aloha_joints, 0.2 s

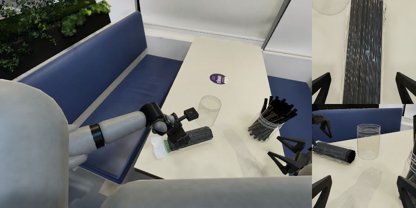R joints 42 26 49 -104 38 -11 -86, 333 -388 131, 74 67 -8, 67 -74 -1, 89. L joints -27 32 -61 -111 22 51 -14, 422 -59 85, 18 -53 -83, -94 -33 0, 89. Torso joints 670. Base. Camera 64 58 648, 69 -1 -72, -2 -100 0
[-0.476, 0.553, -1.061, -1.935, 0.376, 0.883, -0.250, 0.99, 0.739, 0.462, 0.862, -1.814, 0.660, -0.190, -1.493, 0.99, 0.670, 0.000, 0.000, 0.000]

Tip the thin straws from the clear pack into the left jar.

[-0.469, 0.555, -1.085, -1.839, 0.289, 0.745, -0.329, 0.99, 0.739, 0.462, 0.862, -1.814, 0.660, -0.190, -1.493, 0.99, 0.670, 0.000, 0.000, 0.000]
